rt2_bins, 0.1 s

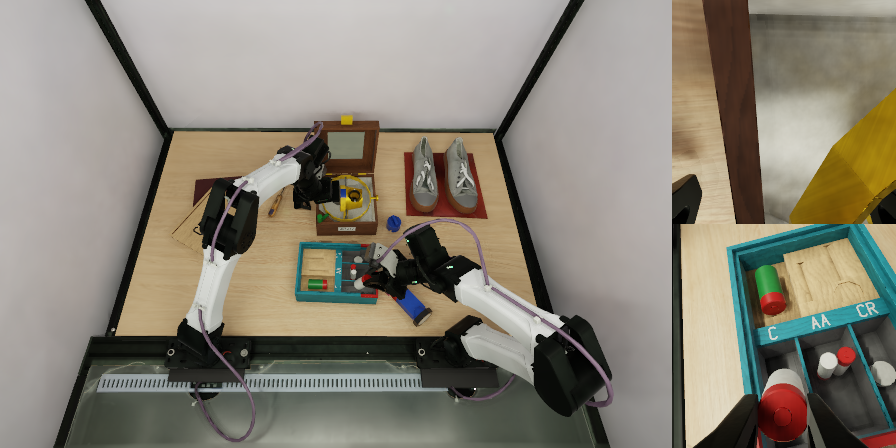R 160 -92 112, 12 75 -65, 96 -25 -11, 25. L 426 29 44, 9 -31 -95, 0 -95 31, 89. Camera -179 -1 961, 50 -1 -86, 0 -100 1

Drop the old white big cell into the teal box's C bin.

0 128 128 124 127 128 128 255 128 128 128 128 128 128 9
